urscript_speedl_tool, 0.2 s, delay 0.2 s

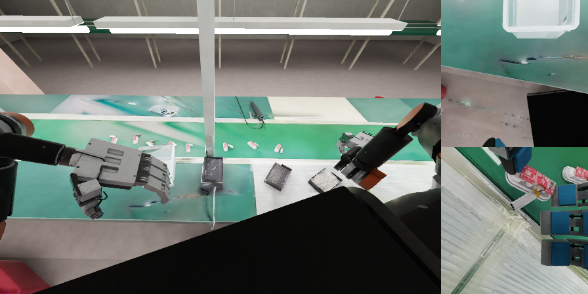R 713 653 519, 10 99 -3, -100 10 -1, 26, tips -98 -64 137, -103 -116 138, -64 -113 122, -40 -130 120. L -284 427 161, -50 86 -9, 65 44 62, 135, tips -104 39 146, -152 197 132, -122 214 131, -90 226 131. Base. Head -17 49. Camera 696, 0 76 65, 100 0 0

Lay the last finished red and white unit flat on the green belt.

speedl(in_tool([-0.216, 0.186, -0.011, 0.03, -0.01, -0.44]), a=5) # right
rq_move(212) # right
set_thumb([0.000, 0.000, 0.000]) # right
set_index([0.000, 0.000, 0.000]) # right
set_middle([0.000, 0.000, 0.000]) # right
set_ring([0.000, 0.000, 0.000]) # right
speedl(in_tool([0.000, 0.000, 0.000, 0.00, 0.00, 0.00]), a=5) # left
rq_move(16) # left
set_thumb([0.000, 0.000, 0.000]) # left
set_index([0.000, 0.000, 0.000]) # left
set_middle([0.000, 0.000, 0.000]) # left
set_ring([0.000, 0.000, 0.000]) # left
set_base([0.000, 0.000, 0.00])
set_head([0.00, 0.00])
